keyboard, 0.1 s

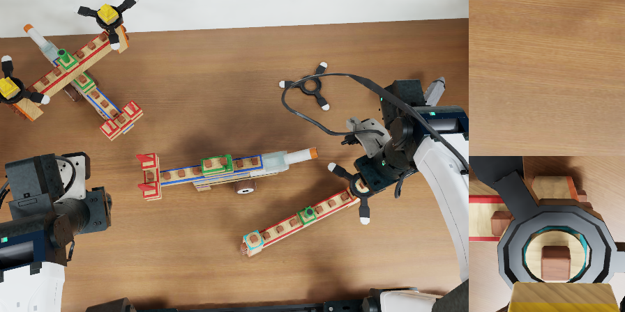R 265 725 236, -1 100 2, 90 1 43, 31. L -263 685 174, -7 91 41, 99 0 16, 55. Camera 893, -1 93 36, 100 1 0

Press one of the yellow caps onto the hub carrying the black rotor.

R> f5 s2 k1 x31
